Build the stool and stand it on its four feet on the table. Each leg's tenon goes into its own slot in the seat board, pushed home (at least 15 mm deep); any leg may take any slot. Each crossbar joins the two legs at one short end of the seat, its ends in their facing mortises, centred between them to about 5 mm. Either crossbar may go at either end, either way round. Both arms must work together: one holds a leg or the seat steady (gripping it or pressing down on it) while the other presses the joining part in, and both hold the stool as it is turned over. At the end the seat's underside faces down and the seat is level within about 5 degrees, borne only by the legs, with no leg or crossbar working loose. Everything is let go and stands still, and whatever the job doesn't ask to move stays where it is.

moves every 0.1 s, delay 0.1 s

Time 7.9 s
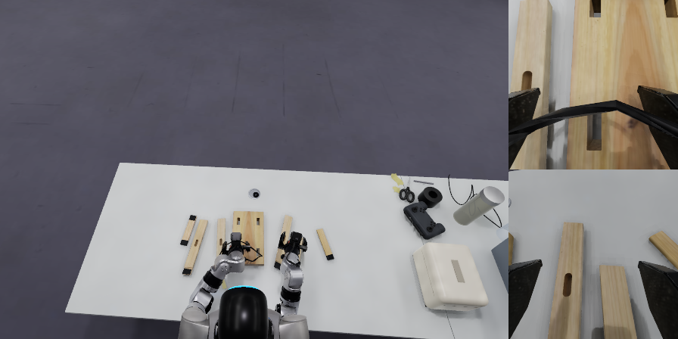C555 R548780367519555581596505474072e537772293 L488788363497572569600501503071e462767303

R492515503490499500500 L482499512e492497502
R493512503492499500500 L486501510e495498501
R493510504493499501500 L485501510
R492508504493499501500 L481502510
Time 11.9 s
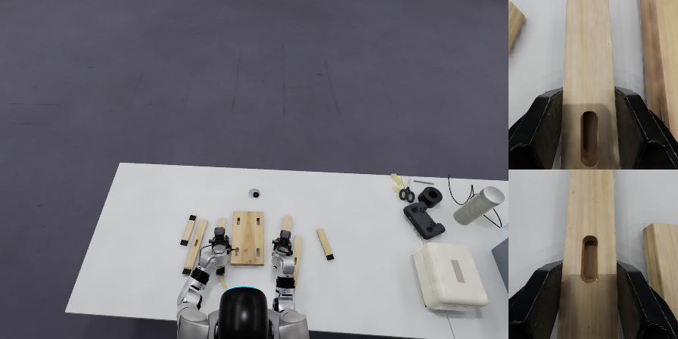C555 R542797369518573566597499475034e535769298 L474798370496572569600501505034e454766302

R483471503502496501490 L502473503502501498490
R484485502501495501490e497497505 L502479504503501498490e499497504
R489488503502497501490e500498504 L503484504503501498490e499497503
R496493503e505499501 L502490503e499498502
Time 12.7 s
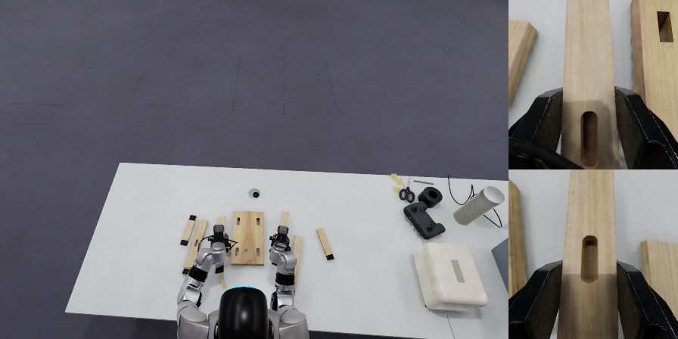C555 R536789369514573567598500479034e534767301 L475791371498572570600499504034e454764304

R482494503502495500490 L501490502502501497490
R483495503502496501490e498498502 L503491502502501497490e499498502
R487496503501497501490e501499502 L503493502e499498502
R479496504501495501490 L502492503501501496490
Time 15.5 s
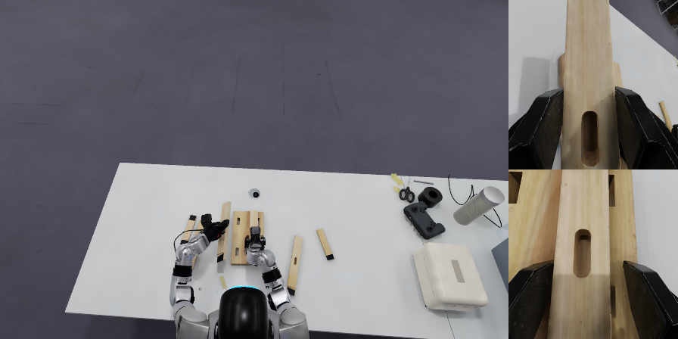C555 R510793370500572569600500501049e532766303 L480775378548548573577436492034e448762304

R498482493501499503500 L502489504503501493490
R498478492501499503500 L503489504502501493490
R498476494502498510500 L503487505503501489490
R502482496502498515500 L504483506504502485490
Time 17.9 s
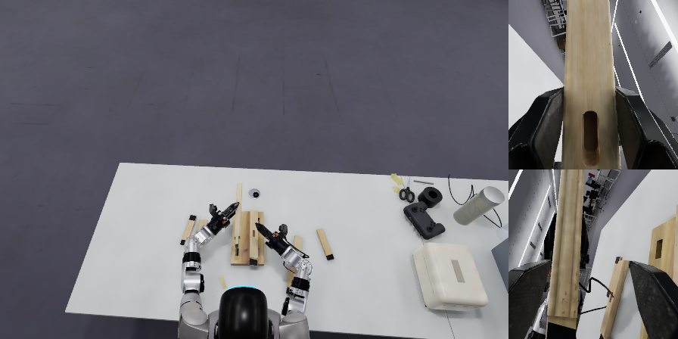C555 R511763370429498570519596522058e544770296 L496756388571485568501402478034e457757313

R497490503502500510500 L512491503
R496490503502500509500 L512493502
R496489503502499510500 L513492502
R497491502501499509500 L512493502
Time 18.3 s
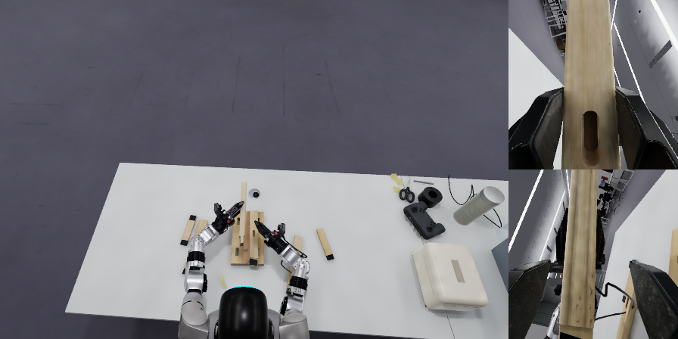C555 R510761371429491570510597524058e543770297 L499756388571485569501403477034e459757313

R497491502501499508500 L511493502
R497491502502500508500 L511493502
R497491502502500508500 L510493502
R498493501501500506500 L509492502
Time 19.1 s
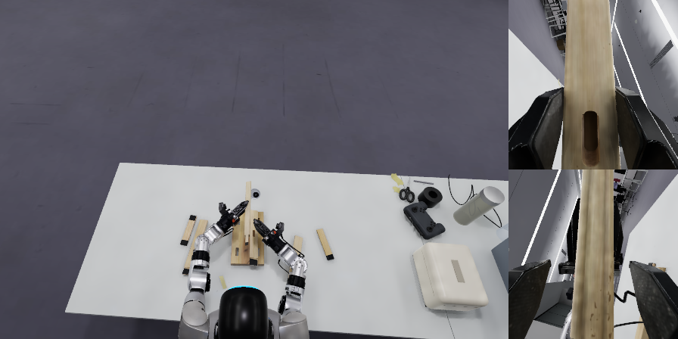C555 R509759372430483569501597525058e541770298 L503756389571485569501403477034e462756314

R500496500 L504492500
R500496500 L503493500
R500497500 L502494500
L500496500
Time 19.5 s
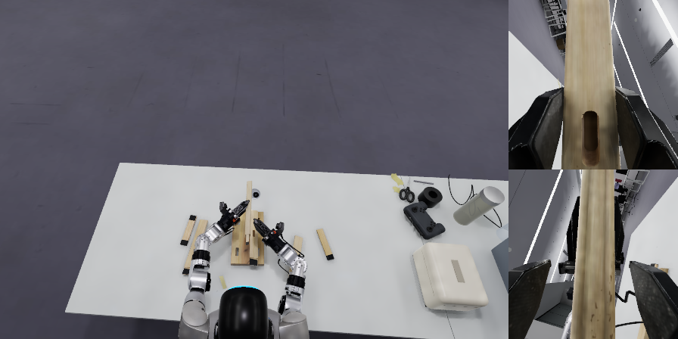C555 R509758372430482569500597525058e541770298 L504755389571484568501403476034e462756314

L500497500
hold
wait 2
R495499506
R491499510
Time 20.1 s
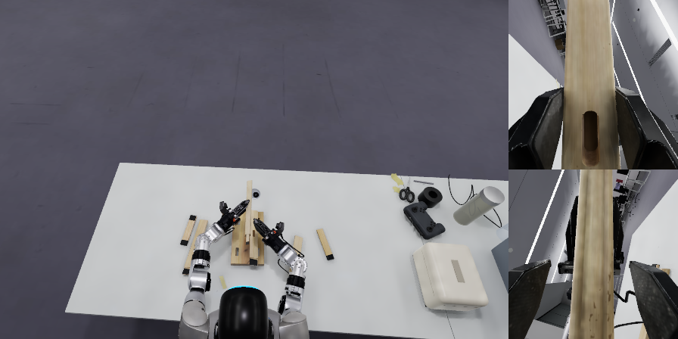C555 R508757372430481569499597526058e541769298 L504754389571483568501403476034e462756314

R489501512498500499500
R492505507
R493504506498500499492
R493505506498501498492
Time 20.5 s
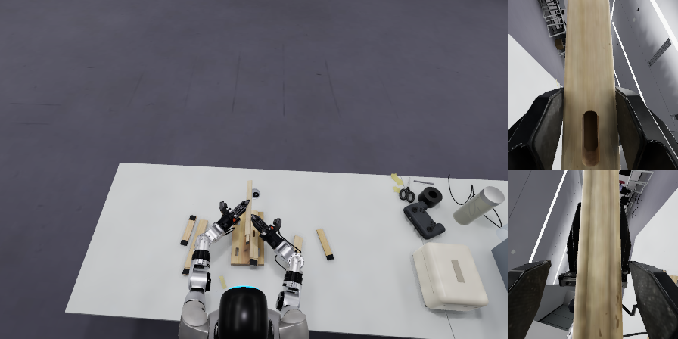C555 R506756375431480569498597525057e540768301 L504754389571483568501403476034e462756314

R492503507499500498496
R493503506
R493503506499500498500
R494503506
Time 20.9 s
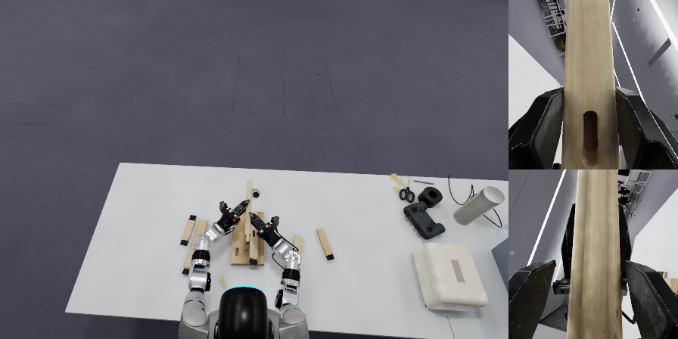C555 R504756378431481570498597524051e539767302 L504754389571483568501403476034e462756314

R495503504
R496504502499500499460
R498503500499500499460
R498502500500499499464
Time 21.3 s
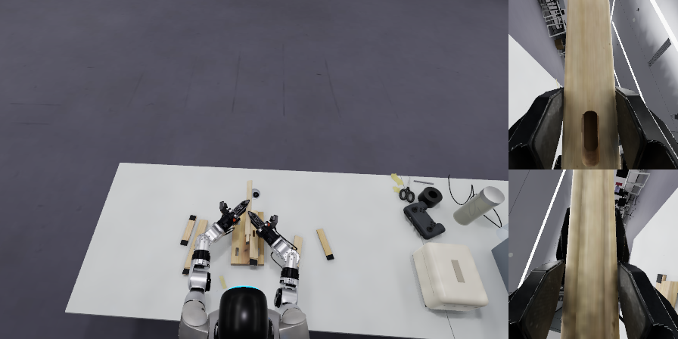C555 R503757379432482571499597524036e538766303 L504754389571483568500403475034e462756314

R498501499500499499467
R498501499500499499467
R498501499500499499467
R498501499
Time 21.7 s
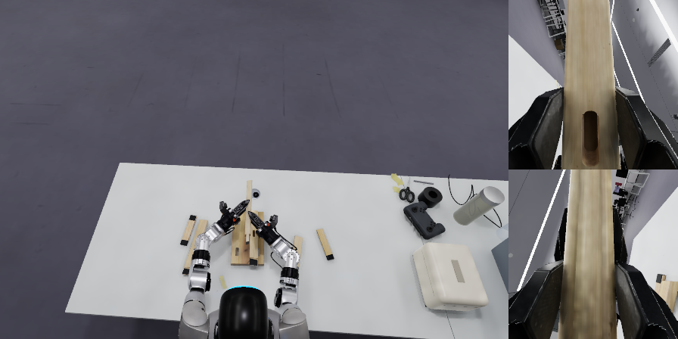C555 R503757379432482571499597524034e538766303 L504754389571483568500403475034e462756314

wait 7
L501501500500500500527
L501501500500500500527
L501501500500500500523
R504498502 L500500500500500500505
R503498502
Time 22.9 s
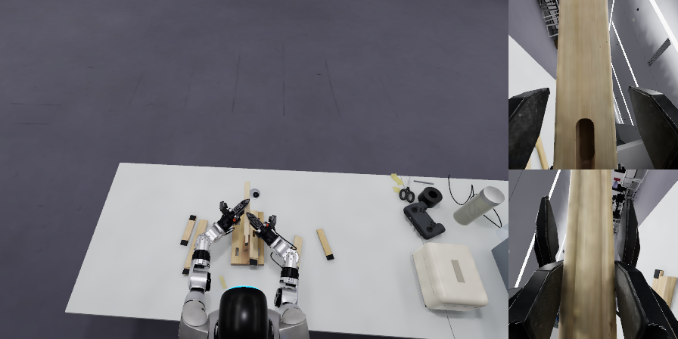C555 R502758378430483569500597523034e538766303 L504754389571483568500403475059e462756314

R502498501
R502498501
hold
hold
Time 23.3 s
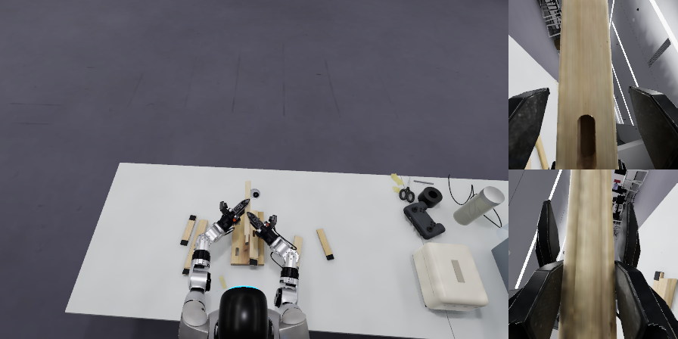C555 R502758379430483570500597523034e538766303 L504754389571483568500403475059e462756314

L488503490
L478506480500500501500
L475504478
L476500483502500507500
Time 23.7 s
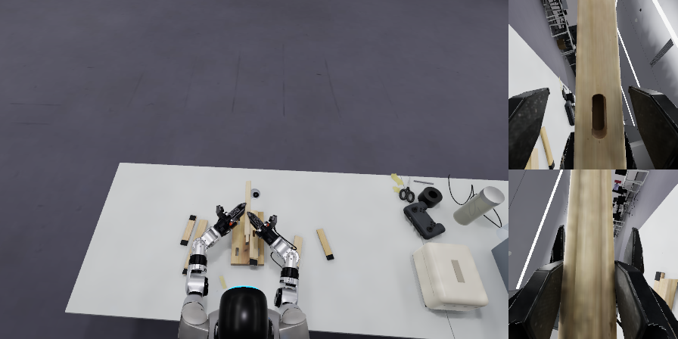C555 R502757379431483570499597523034e538766303 L498757384571485568502403476059e458760310

L475503488501500513500
R498505498499501492490 L471508492500499519500
R496511496498502483490 L474510494499500520500
R495515494497503477490 L473512496499499522505
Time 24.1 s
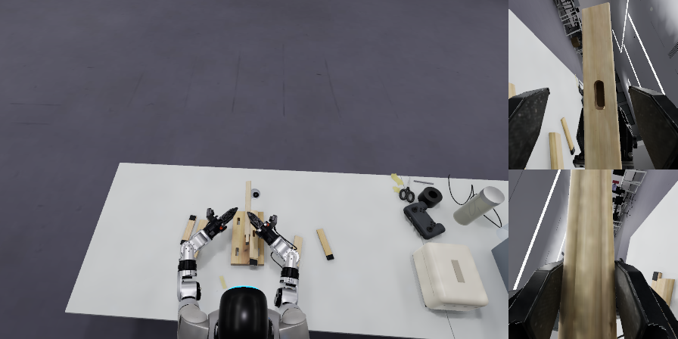C555 R503758379431486571503597523034e538766303 L490758382573496569518405475059e452761307

R493518492497502475490 L473515496498499523505
R494518493497502475490 L475514496498499524505
R494518493497502475490 L473513497499498524500
R494518493496502475490 L473513497499499524500
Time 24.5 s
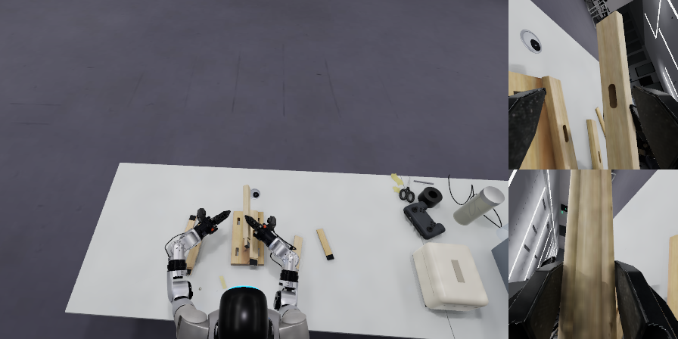C555 R501763377432510573534592519034e537768301 L480763380569520569547415477065e445757306

R495519492496503475490 L472513498499499524500
R495518492496503475490 L472515498499498524500
R496518493497503475490 L473517497499498524500
R496519493497502475490 L473518498499498524505
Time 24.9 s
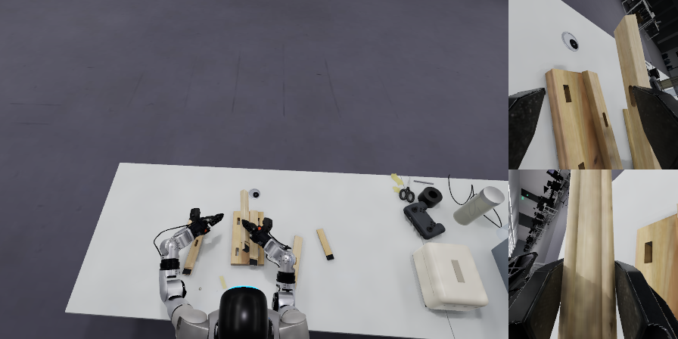C555 R500768375439529574556582514034e536768301 L472767380562537569567429478066e441754306

R496518494497502475490 L473520498498498524505
R497511496498502483490e495499501 L482513499499498516500e496497498
R497511495498502483490 L481514499500498516500
R498507497499502489490e498500500 L486509500500498511500e498500498
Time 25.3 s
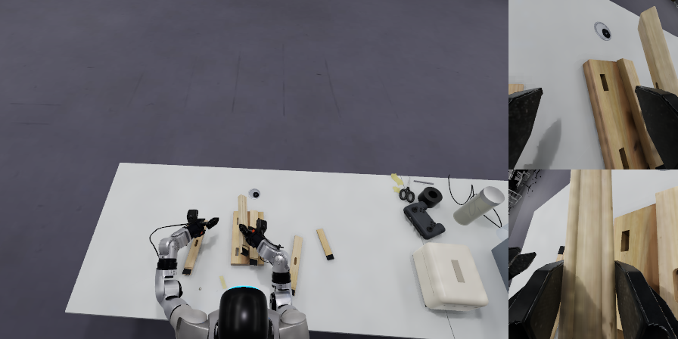C555 R498773373449546573574566510034e534767302 L466772379551551569582446479070e438752305

R499509497499502485490 L482515499499498515500
R499506497500501489490e499499501 L486511499499498510500e498500497
R499510497499502485490 L483516498500498515500
R499507497499502489490e498499502 L485512499500497511500e497501496
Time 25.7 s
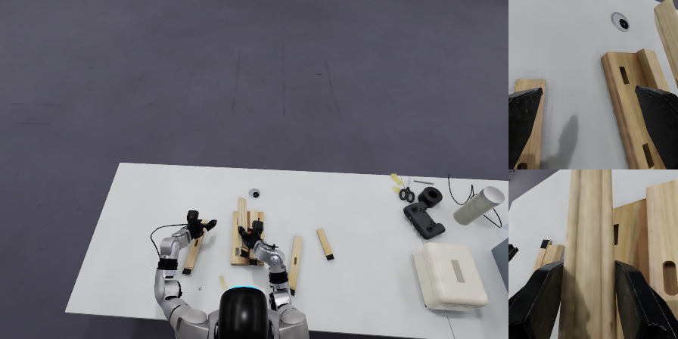C555 R497776371458554573584554509034e533767302 L463776378543559568589459479070e438752305

R500510497498503484490 L482517499500497516500
R499508497498502489490e499498502 L485511499500497510500e498501497
R500506498499501493490e502499502 L488508499500498507500e499501497
R499509497499502489490 L484513499500497511500
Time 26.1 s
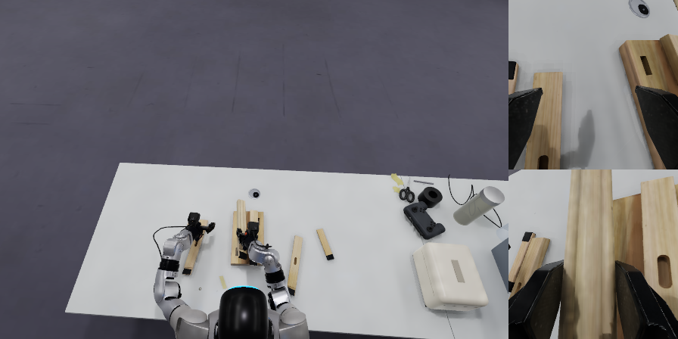C555 R497778370466560573590543507034e532766303 L460780378535564569593471480070e438752305

R500507498499502491490e498498502 L486511500500497510500e499502497
R499511496498503485490 L482517499500497515500
R501508498499502489490e498497503 L486512499500497510500e499502497
R501511497498503484490 L483517499500497515500
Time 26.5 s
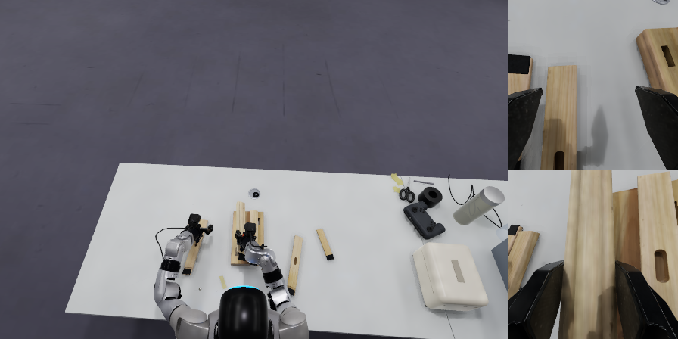C555 R496780370473564572594533506034e532765304 L458784378527568568596482480070e438753304

R501508498499502489490e497497503 L486512499500497511500e500503498
R500510496498503486490 L482517499500497515500
R501507497499503489490 L486513499500498510500
R502505499499503492490e497498502 L489509499500498507500e500502498
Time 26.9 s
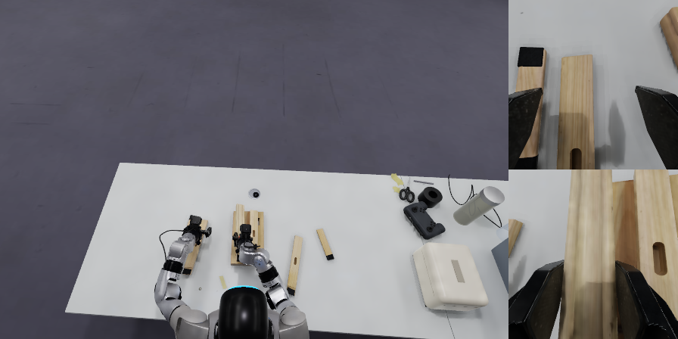C555 R495783368484569571598518504034e530764306 L455789377516571568598497480070e438753304

R503508499499503490490 L491503499500498503500
R502507499500502492490e499497503 L491502499500497502500e499501498
R500511497499502489490 L492502499
R501507498500502492490e497497502 L492501499e499501498
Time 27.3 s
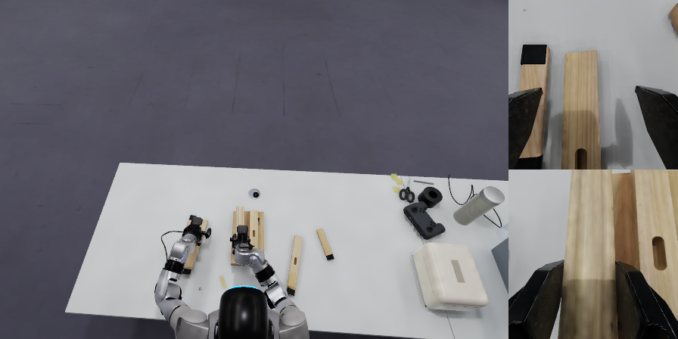C555 R495786368492571570600509502034e529763307 L454790377514572568598499481070e438754304

R502511499499502492490 L494500500
R502512499500502494490 L496499500
R502509500500502496490e499500499 L497500500e500500500
R501507500501501497490 L498500500
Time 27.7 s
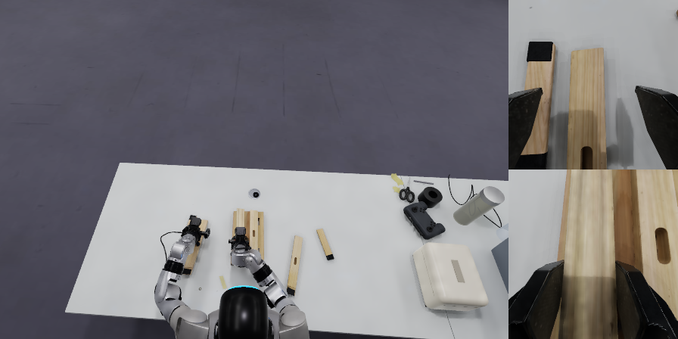C555 R495789367496572569600503502034e528762307 L453790377513572569598500482070e438754304

R502508500501501497490
R502508500
R504509501
R503510500
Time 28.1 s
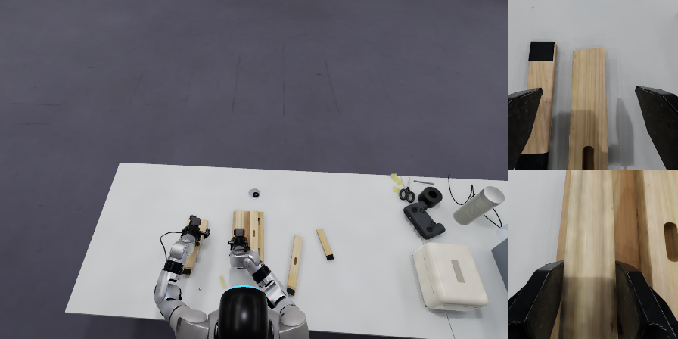C555 R494791367497572569600502502034e528762307 L453790377512571569598500483070e438754303

R503507501e501501499 Le500500500
R504508500
R504508499
R504506499499501499516
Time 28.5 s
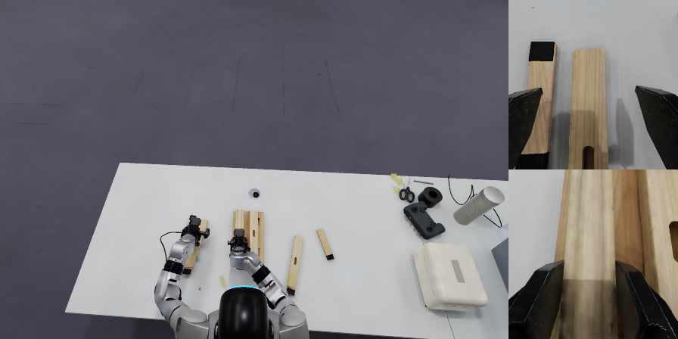C555 R494793368498571571600502502034e529762307 L453790377512571569598500483070e438754303

R504506498499501498516
R504505498499501498514
R503503498
R503503499
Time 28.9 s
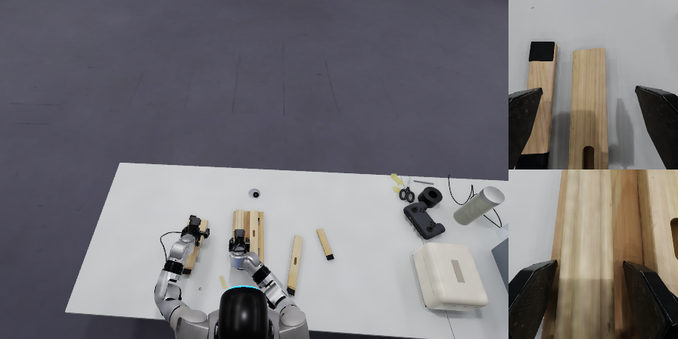C555 R495794368498571570600501502049e529763307 L453790377512571569598500483070e438754303

R502502499
hold
hold
hold
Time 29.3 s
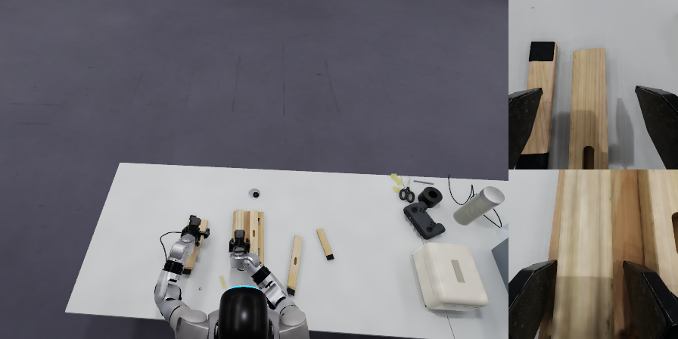C555 R495794367498572570600501501049e529763306 L453790377512571569598500483070e438754303

hold
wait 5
R501486495 L498503491500501499491
R500486495e502500500 L498503492500501499491e495503492
R499475491500499503500 L500503487500502499494
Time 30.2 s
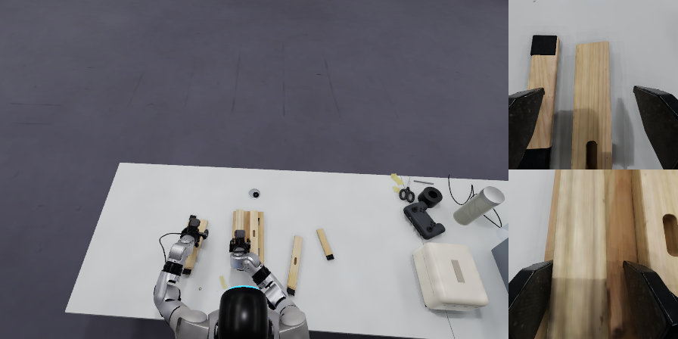C555 R496791366500571570600500501049e529763306 L450792374511573568599501483062e437754302

R499478491 L504501490501502498500
R503477494501498510500 L503505487501503498495
R509482497502498515500 L502507489501502499495
R511484499503497521500 L502510494
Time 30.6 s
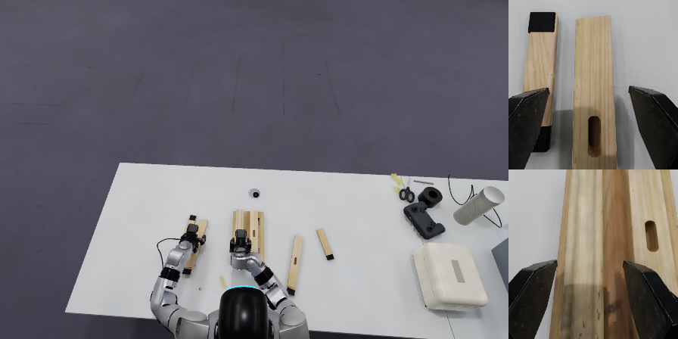C555 R498785364494571571600507501049e532764305 L450795370512573567598500482058e435756298

R510483501504496524500 L504512498
R508484502504496525505 L503515501
R510483503504496525505 L502519500
R510484503504496525505 L501512500501501499460
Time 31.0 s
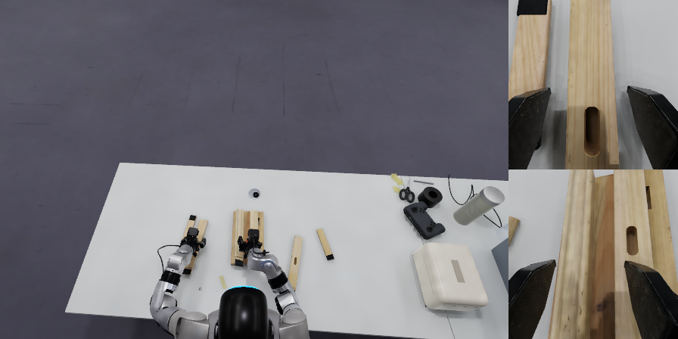C555 R502782364476565572595530504052e540767301 L450799369513572568598500481057e435757296

R511483503504496526500 L501506500500501499460
R510483502504496526500 L502502500500501499460
R512482503504497526500 L501502500500500500467
R512482503505497526500 L501501500500500500467
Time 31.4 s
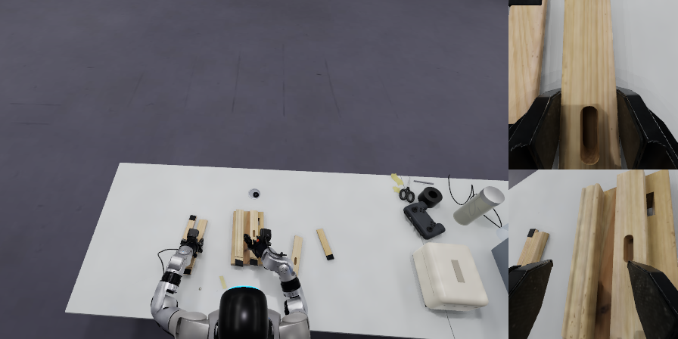C555 R507777365454551573580559510056e547769296 L450801370514572568598499481034e436758296

R513482504505497525500 L501501500500500500467
R512483504504497525505 L502501499
R510483505503497525505 L501501499
R507484505503498524500 L502486499
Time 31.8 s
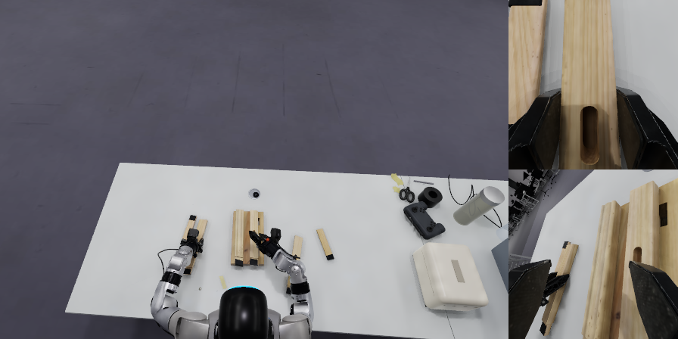C555 R510773366441534573563576515059e551769293 L450801370514572568598499481034e436758296

R506484505503498522500 L502471500
R505487504502499518500 L502465500
R502485505502498519500 L507462505502501492490
R500482506503498522500 L512465506502501487490
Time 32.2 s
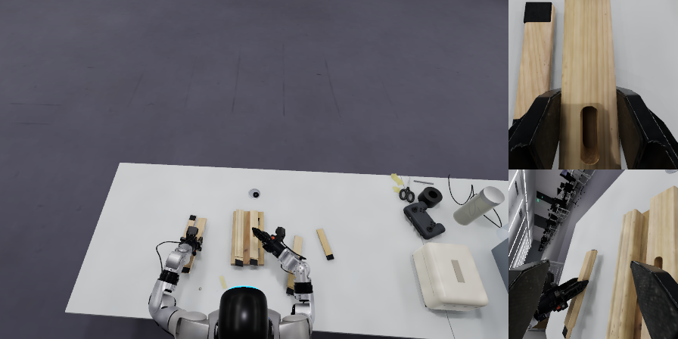C555 R511769367433517572543588519060e552769293 L450794369514573567598499481034e435756296

R497479508503497524500 L516468509502501481490
R496477509504497525500 L519472510502501477490
R496477509504497525500 L519475510501500475490
R496477508503498526500e485500509 L520476510501501474490
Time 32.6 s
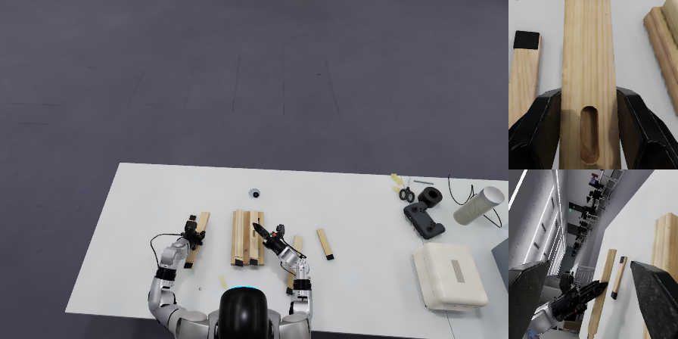C555 R509763370429497570518596523060e550769295 L455785372529568568596479480034e434754299

R499484506502499517500e488500506 L520475511502501474490
R502491503501500508500 L520475511502501474490
R504497501 L521474511503501474490
R501496500 L520473511503501474490
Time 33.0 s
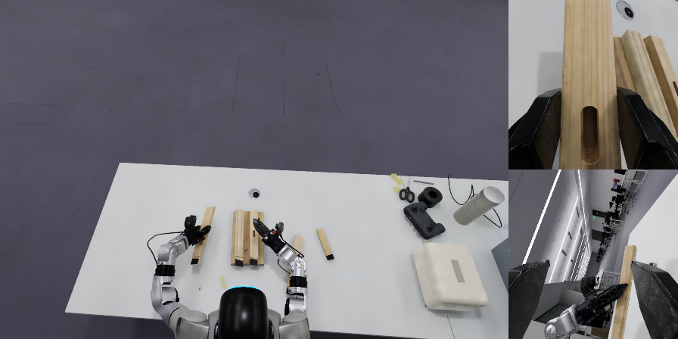C555 R508759372430483569501597524060e546769297 L462780374547557568586452480034e436754301

R501496500 L520473511503501474490
R501496500 L519472511503500474490
R501496500 L519472511503500474490
R501496500 L519471511503501474490
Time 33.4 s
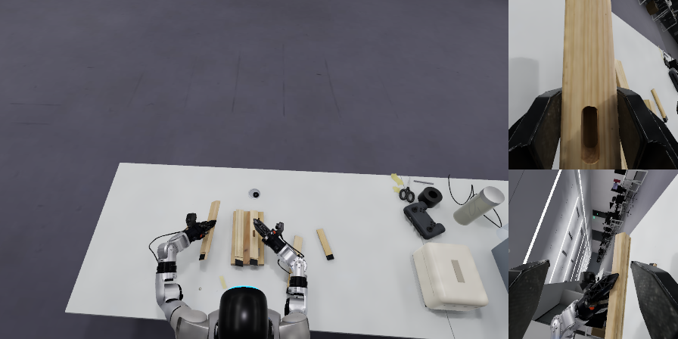C555 R508759372430483569501597524060e546769297 L468774378561540568569430480034e439755304

R500497500 L520470511503501474490
L519471510503501474490
L520471510503501474490
L518471510503501474490
